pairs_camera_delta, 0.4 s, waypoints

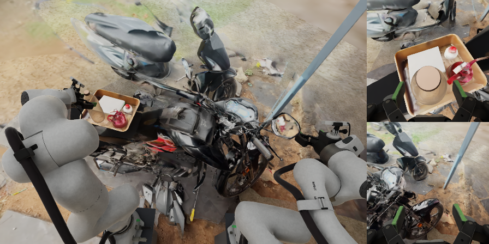R 531 41 879, 3 -42 91, 100 1 -3, 91. L -514 -120 1135, 33 -10 94, 83 51 -24, 91. Camera 1950, 2 -54 -84

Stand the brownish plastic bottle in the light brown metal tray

L: position x=-27 y=+22 z=-60 rotation rx=+0.6 ry=-0.3 rz=+0.1
